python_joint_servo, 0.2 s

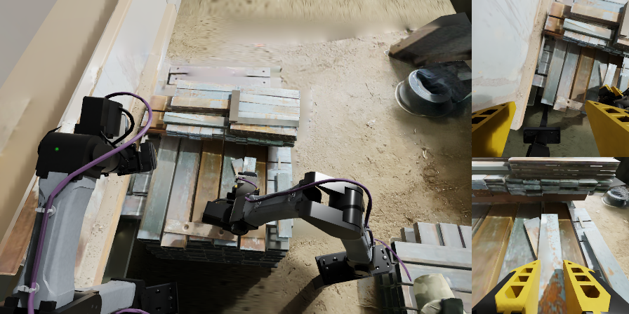R joints 66 117 65 -31 58 80, 274 -43 32, 80 -29 -53, -33 -94 3, 28. L joints -16 79 97 -83 -8 -14, 278 254 294, 45 1 -89, 1 -100 -1, 93. Camera -96 56 889, 50 -8 -86, -17 -99 0
right.servo_j([1.144, 2.037, 1.133, -0.545, 1.008, 1.393])
right.gripper.move(0.028)
left.servo_j([-0.280, 1.372, 1.696, -1.446, -0.138, -0.251])
left.gripper.move(0.093)

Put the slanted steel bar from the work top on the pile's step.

right.servo_j([1.152, 2.046, 1.105, -0.495, 1.005, 1.409])
right.gripper.move(0.027)
